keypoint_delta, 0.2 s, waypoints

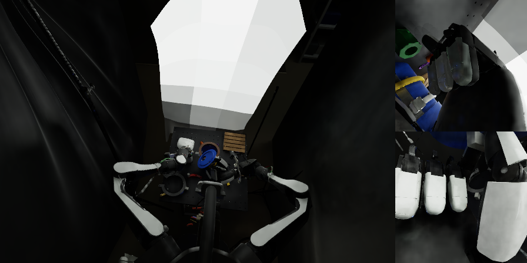R 77 960 483, -75 7 66, 65 -11 75, 9, tips 40 89 65, 41 54 70, 22 74 4, 36 74 -10, 49 73 -28. L -23 1141 607, 34 94 2, -5 0 100, 41, tips 23 -104 85, 23 -36 87, 23 -73 23, 40 -70 13, 57 -68 2. Camera 1168, 2 83 56, 100 -3 0

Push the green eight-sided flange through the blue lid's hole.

R500500500506499507494501493 L500500500500500504500500496t500500500i500500500
